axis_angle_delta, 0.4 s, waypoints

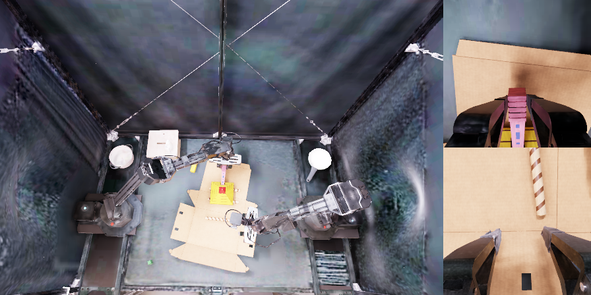R -54 -102 51, 8 44 -90, 98 -18 0, 44. L 237 -21 48, 0 0 -100, -8 -100 0, 21. Camera -224 7 1250, 43 -1 -90, 1 -100 2

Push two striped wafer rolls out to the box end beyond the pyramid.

right position: 0.3 -0.2 -0.2; rotation: -0.75 -0.20 -0.64 0.8; gripper: 4.5
left position: -2.9 0.0 -0.6; rotation: 0.16 0.94 -0.30 9.1; gripper: 0.0
